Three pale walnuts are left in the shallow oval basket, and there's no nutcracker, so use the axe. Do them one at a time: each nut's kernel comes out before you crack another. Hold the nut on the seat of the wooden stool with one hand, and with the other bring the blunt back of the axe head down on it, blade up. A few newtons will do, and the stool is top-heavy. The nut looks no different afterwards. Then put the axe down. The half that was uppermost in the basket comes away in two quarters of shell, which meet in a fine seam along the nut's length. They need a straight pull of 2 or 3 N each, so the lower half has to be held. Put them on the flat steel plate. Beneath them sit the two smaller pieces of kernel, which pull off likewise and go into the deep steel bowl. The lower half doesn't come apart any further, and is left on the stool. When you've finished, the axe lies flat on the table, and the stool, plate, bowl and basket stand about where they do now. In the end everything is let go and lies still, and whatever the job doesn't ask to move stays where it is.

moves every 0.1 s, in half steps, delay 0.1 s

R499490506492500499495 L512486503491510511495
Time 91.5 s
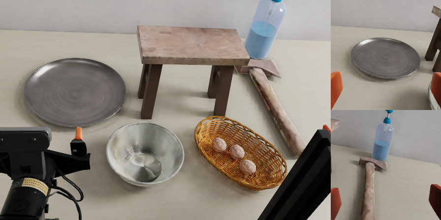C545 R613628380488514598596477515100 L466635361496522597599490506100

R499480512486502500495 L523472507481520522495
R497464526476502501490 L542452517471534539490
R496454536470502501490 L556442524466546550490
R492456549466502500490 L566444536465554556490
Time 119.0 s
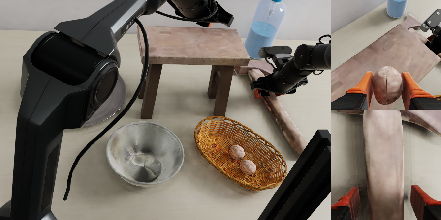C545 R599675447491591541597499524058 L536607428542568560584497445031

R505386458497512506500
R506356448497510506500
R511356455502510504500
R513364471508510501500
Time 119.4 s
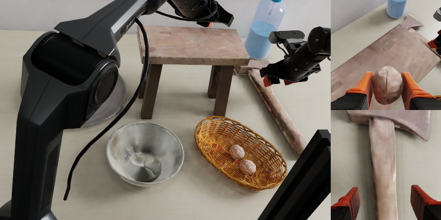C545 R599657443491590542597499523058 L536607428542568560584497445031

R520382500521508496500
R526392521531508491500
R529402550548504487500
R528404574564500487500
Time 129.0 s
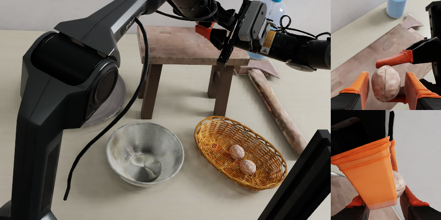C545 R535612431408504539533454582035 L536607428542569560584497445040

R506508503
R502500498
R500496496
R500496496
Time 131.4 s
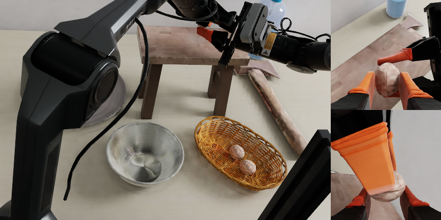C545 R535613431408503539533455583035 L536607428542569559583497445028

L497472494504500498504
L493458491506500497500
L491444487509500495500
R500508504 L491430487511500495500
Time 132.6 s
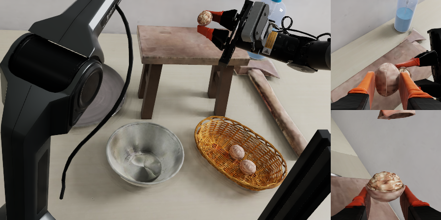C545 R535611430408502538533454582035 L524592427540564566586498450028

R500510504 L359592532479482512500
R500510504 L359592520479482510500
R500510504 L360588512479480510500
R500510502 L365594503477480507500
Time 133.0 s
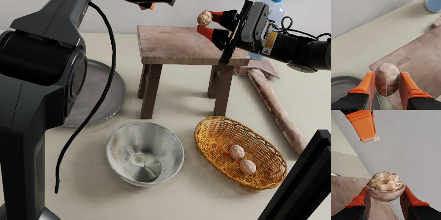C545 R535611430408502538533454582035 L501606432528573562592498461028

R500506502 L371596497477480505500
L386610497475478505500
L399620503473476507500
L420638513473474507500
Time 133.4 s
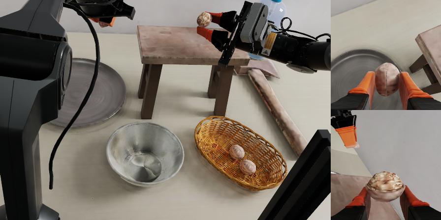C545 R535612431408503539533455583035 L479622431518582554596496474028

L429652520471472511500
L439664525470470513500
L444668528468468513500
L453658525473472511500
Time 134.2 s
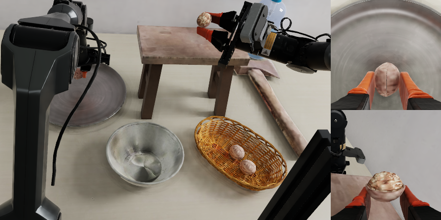C545 R535612431408503539533455583035 L465667436498595531600501502028

L495552506
L496542502
L496534498
L494526497
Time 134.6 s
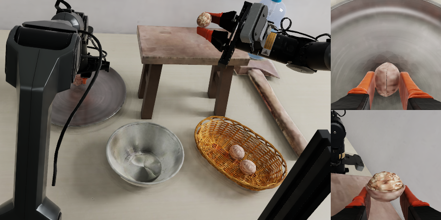C545 R535612431408503539533455583035 L465672437498595532600501502028

L494522495
L494520495
L496518496
L496518496
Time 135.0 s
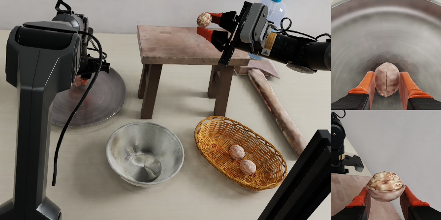C545 R535612431408503539533455583035 L465673437498595532600501502028

L495518493
L495518493
L494518495
L496516496
L496516496
L494516495
L494516495
L494516495
L496516496
L496516496498502502514
L496514496498500502513
L496512498498500502508
L496512498
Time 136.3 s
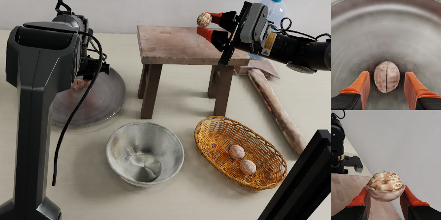C545 R535612431408503539533455583035 L465673437498595532600502502040

L498482496
L498450496500502502500
L510398487506510499500
L518354482515520496500
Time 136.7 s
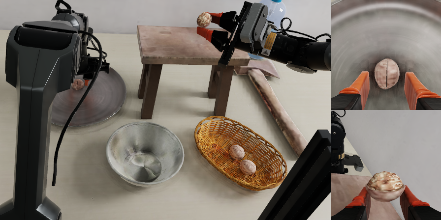C545 R535612431408503539533455583035 L465670437498595531600502502040

L531334477521528494500
L536336470523532491500
L544348469521530490500
L550358469521530490500
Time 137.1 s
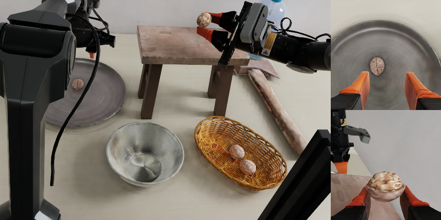C545 R535612431408503539533455583035 L471640434508589544599499485040

L569374476521530492500
L587382482523530493500
L614396487525528493500
L630408489525526491500
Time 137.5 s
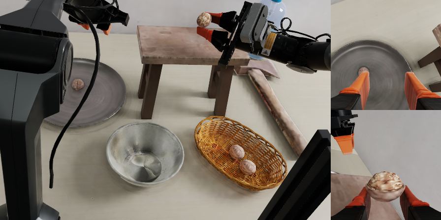C545 R535612431408503539533455583035 L483620431518582554595498470040

L643418484525526491500
L647420483528522487500
L648418477528522485500
L644416470528520483500
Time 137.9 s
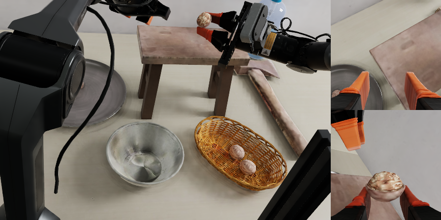C545 R535612431408503539533455583035 L508609428531574560590498456040

L631424467526520485500
L621432465522518484500
L594468491509512493500
L571500516498506502500
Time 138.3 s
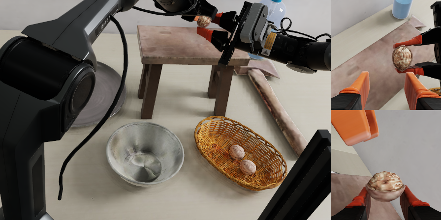C545 R535612431408503539533455583035 L528600423543565562584496446040

L543528531493502507500
L527550529489500509500
L514548522491500507500
L510534515
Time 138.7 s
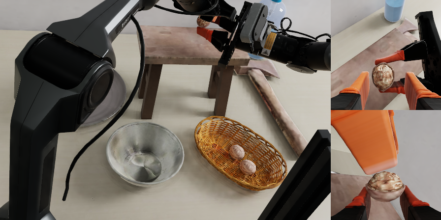C545 R535612431408503539533455583035 L536604426543568559583495445040

L505522511
L505514509
L503510508
L501508508
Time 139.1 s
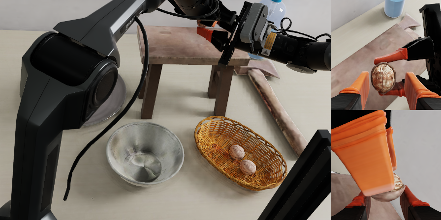C545 R535612431408503539533455583035 L537606427543569559583495445040

L501506508
L501506508
L501508508
L501506506
L499504506
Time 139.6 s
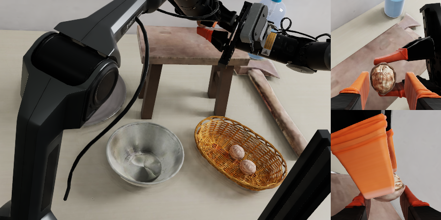C545 R535612431408503539533455583035 L537606427543569559583495445040

L499504506
L499504506
L499504506
L499504506
L501504506
L502506504
L500504504
hold
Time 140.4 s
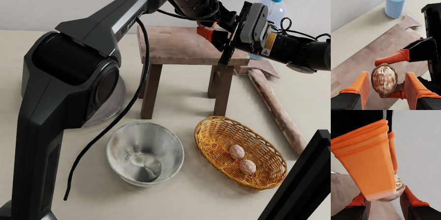C545 R535612431408503539533455583035 L537607428542569559583496445040

hold
L502500500502500500494
L502500500502500500494
L500502500500500500488
L500502500500500500488
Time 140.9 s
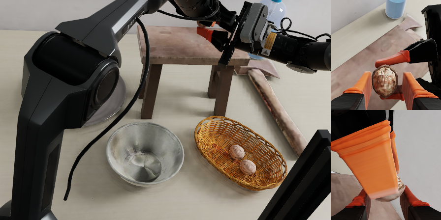C545 R535612431408503539533455583035 L537607428542568560583496445033

L500502500500500500488
L500502498498500500488
L502502496498500500488
L502502496498500500489
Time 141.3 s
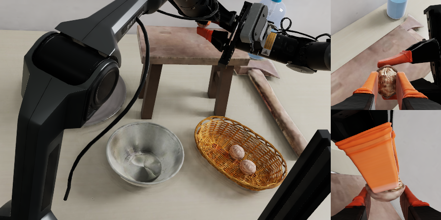C545 R535612431408503539533455583035 L536607428542568560584497445020

L502502496498500500494
L502502496498500500494
L501488494500500498494
L497474490502500496504
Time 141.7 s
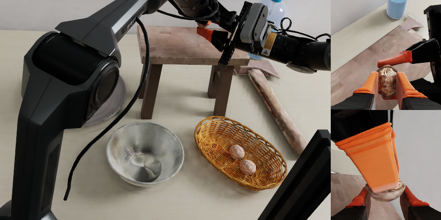C545 R535612431408503539533455583035 L536607428542568560584497445020

L495458487
L492442483507500495500
L490426479509500493500
R502502502 L490410479513500491500
R504504504 L489394477515500490500
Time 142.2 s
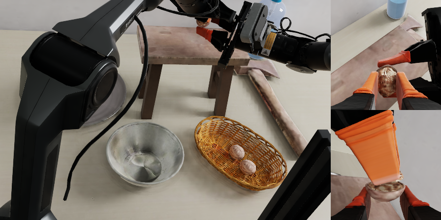C545 R535612430408503539533455583035 L536600427543566562584497445020

L487400476513500491500
L482460460502500500500
L480512445491500507500
L471568422482502514500
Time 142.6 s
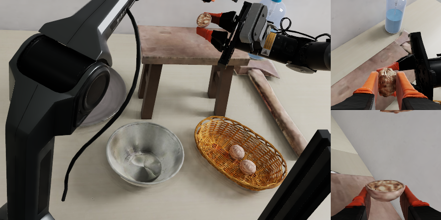C545 R535612431408503539533455583035 L534591422544563564584497445020

L466602408476504519500
R490498513496508502500 L459610397475504521500
R481494526492516501500 L455604396478504520500
R467492545484528502500 L451600396480504520500
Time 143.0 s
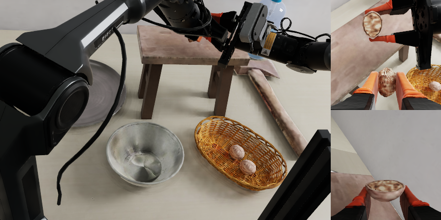C545 R535613433410504543536456582035 L528610405537578551583498444020

R456488553477534503500 L448602395482504520500
R452492549469538505500 L451606404482504520500
R455500541465538506500 L454612412482504520500
R455508525461536506500 L464618429480504520500
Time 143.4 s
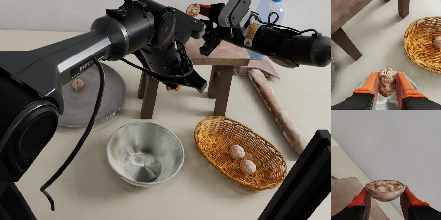C545 R528613441420511559553467578035 L520629387528588540581500442020

R454512515459534505500 L474622443478504520500
R454518499457530505500 L487632458477504522500
R453524485455526505500 L493646469475506523500
R458530477461520504500 L496642479477504522500
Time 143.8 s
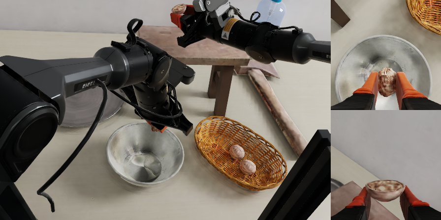C545 R521617442431525568567485573035 L517650379518595526580502439020

R465532476468516502500 L498628484482504518500
R476530483480508502500 L499600492489502511500
R485526490490504503500 L498582496495502506500
R491518495 L498560500
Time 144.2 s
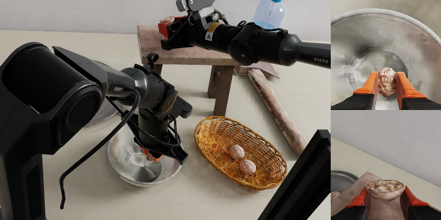C545 R517623439436535568572496570035 L517668377511598518578503438020

R493514495 L498546500
R493506495 L496530500
R491500495 L496522498
R491494495 L494514497
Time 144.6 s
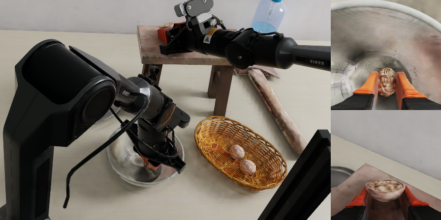C545 R517626439436536568572497569035 L517674377511598519578503438020

R491492495 L494510497
R491492495 L494510495
R491492495 L493510495
R493492495 L493510495
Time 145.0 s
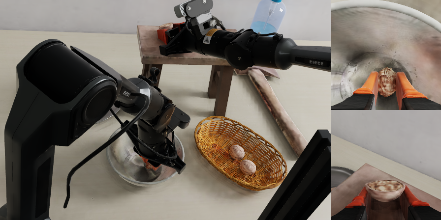C545 R517626439436535568572497569035 L517674377511598519578503438020

R494494497 L493510495
R498498498 L493510495
L493510495
L493508495
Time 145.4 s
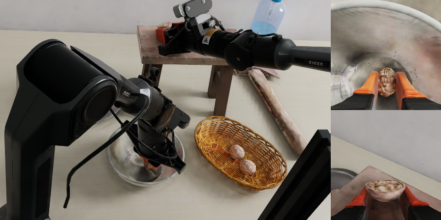C545 R516626438435534568572497570035 L517674378511597519578503438020

L493508493
L495508493
L495508493
L495508493
R498498500500500500533 L494506495498500502524
R498496500500500500533 L493506495498500502524
R500496500500500500521 L496502498498500502513
L496502496
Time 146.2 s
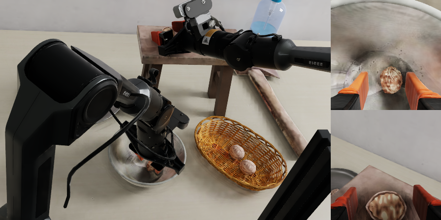C545 R516626438435534568572497570066 L517675378511598519578503438043

R515470492500502498500 L493472489
R528442481500506498500 L492444483
R564428487497508494500 L490406479498502502500
R593428497493512491500 L496376483500504498500
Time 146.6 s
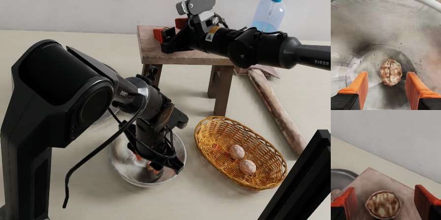C545 R519619436436535569572496569066 L515670375509598517578503438043

R630460521485516486500 L517380496502520498500
R657492538478520483500 L532396504502534498500
R661508532474516483500 L557426515500552498500
R659512522472514485500 L574444521500566496500
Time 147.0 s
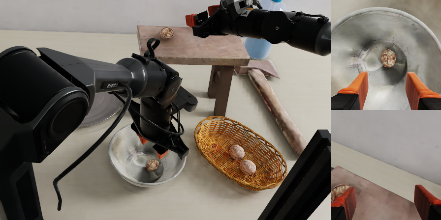C545 R538614441446543572578496562066 L517656376510598517570505429043

R658508506471512487500 L586462524500574496500
R662508494471514487500 L588474524500578496500
R663508478471516489500 L588480520501580494500
R661508468469516488500 L589482518503580492500
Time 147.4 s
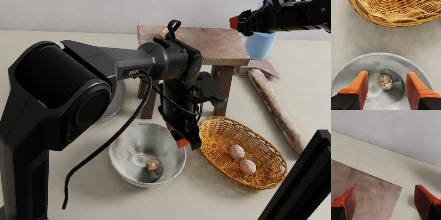C545 R565615444456557569584498555066 L530652381516598512537505407043

R647522460467516490500 L589484516505580491500
R632534457467516490500 L589484514505580491500
R605564462465518490500 L587486512505578489500
R586584470465518488500 L584486508506578487500
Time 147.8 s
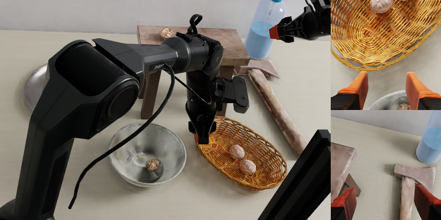C545 R589619440466569563589503545066 L544652386523597505494507400043

R560614487463520488500 L582488503508578485500
R540640501463522486500 L582488503510578483500
R525646509465522486500 L574488500510572485500
R519634514471520487500 L565486497508564485500
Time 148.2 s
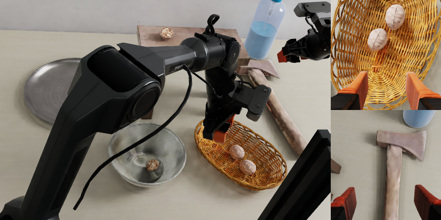C545 R598637438477582552594504534066 L557654389530595499453513413043

R511604513477516489500 L551484494506550487500
R509582511483514492500 L541484491506540487500
R507554509489510495500 L531482491503530490500
R505532511494506495500 L525480493501522490500
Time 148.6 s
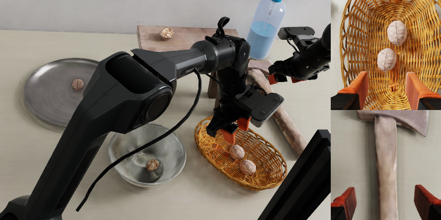C545 R600656439487590541597503525066 L565656389534594494431520430043

R503514510 L517478492499512492500
R501502508 L511476491499506494500
R501498506 L509476491498504496500
R502496504 L509476491
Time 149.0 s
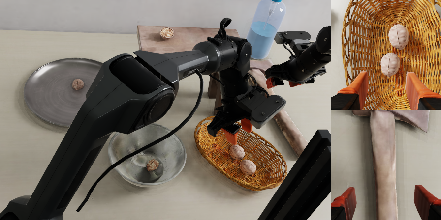C545 R600658440488591540597502524066 L566656389534594492428521434043

R504498504 L507476493
R504498504 L507478493
R504498504 L507478493
R502498504 L507478493
R502498504 L507478493
L507478493
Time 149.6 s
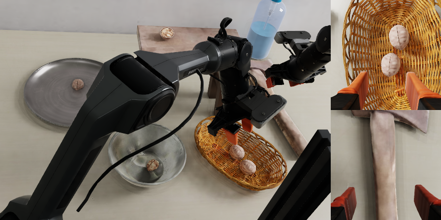C545 R601658440488591540597502524066 L566656389534594492428521434043

L507478493
L507478493
L507480493
L505484494
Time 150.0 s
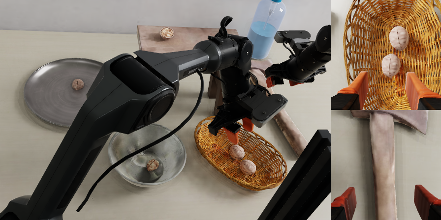C545 R601658440489591541597502524066 L567655389535593491428521434043

L502488498
L502490498
L502490498
L502490500
L502490500
L502490500
L502490500
L502490500
L500490498
L500492498
L500492498
L500492498
L500492500
L500492500
L500494500
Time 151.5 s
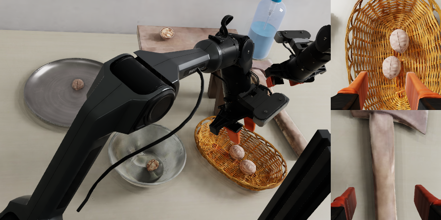C545 R601658440489591541597502524066 L567654388535593491428521434043

L500494498
L500494498
L500494500
L500494500
L500494498
L500494498
L500494500
L500494500
L500494500
L502514500498500502500
L504534500496500504500
L508558503493500505500
L510580503491500509500
L509578505493500509500
L507568505495500507500
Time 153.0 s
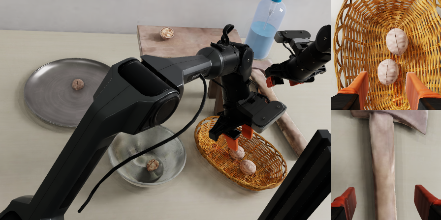C545 R601658440489591541597502524066 L568662388532594487427516434043

L505550507497500506500
L505538509
L505528509
L503522508500500502500
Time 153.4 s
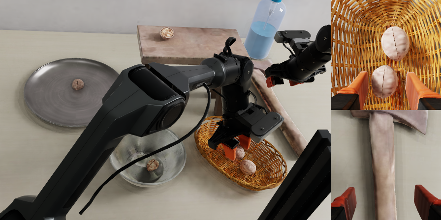C545 R601658440489591541597502524066 L569669387529594484426511434043

L503516508
L501512506
L500510504
L498510504
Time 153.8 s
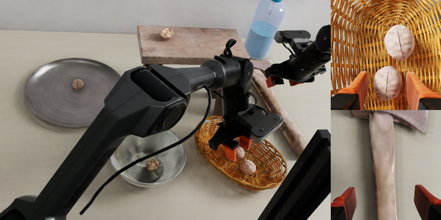C545 R601658440489591541597502524066 L569671388529594484426512434043

L498510504
L500510502
L500510502
L498510502
L498510504
L498510504
L498510502
L500510502
L498510502
L496512504
L493514505
L493516505
L491518507
L491518507
L491516507
L494512503
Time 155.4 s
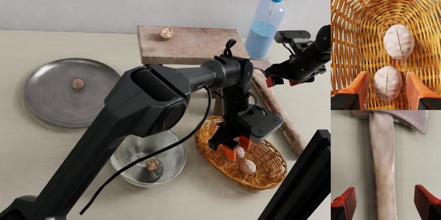C545 R601658440489591541597502524066 L569671388529594484425512434043

L496506502
L496508502
L496508504
L496508504
L496508504
L496508504
L496508504
L498506504
L498508504
L498506504
L498506504
L498504504
L498504504
L498504504
L498504504
L498504504
L498504504
L498504504
L498504504
L498504504
hold
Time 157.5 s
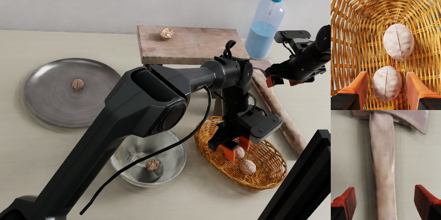C545 R601658440489591541597502524066 L569672388529594484426511434043

hold
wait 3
L500500498500500500495
L500498498500500500495
L500500498500500500490
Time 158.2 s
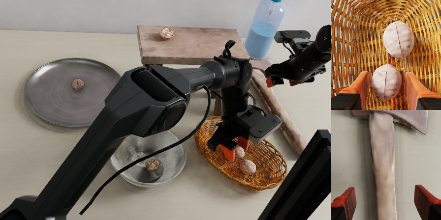C545 R601658440489591541597502524066 L569672389528594484426511434038

L500500500500500500490
L500500498500500500490
L500500498500500500490
L500500498500500500495
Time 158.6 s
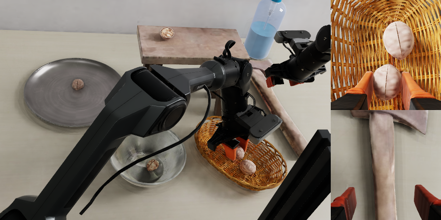C545 R601658440489591541597502524066 L569672389528594484426511434031

L500498498500500500495
L499472492504500496495
L498448484507500493505
L498420482509496489500
